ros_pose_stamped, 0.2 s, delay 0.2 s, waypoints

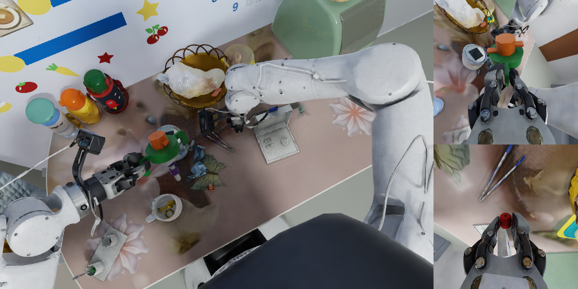R 423 -231 63, -7 6 -100, 91 -40 -9, 25. L 404 64 295, 10 -86 -49, -70 -41 58, 9. Camera 213 -20 914, 22 -14 -97, -54 -84 0
right_pose: {position: {x: 0.4234, y: -0.2307, z: 0.0628}, orientation: {x: -0.837, y: -0.546, z: 0.011, w: 0.046}}
right_gripper: {position: 0.0247}
left_pose: {position: {x: 0.4044, y: 0.0638, z: 0.2953}, orientation: {x: 0.807, y: -0.307, z: 0.232, w: 0.447}}
left_gripper: {position: 0.0085}

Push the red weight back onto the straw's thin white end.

right_pose: {position: {x: 0.4397, y: -0.2055, z: 0.1028}, orientation: {x: -0.896, y: -0.426, z: 0.017, w: 0.123}}
right_gripper: {position: 0.0000}
left_pose: {position: {x: 0.3887, y: 0.0691, z: 0.2913}, orientation: {x: 0.783, y: -0.290, z: 0.343, w: 0.431}}
left_gripper: {position: 0.0000}
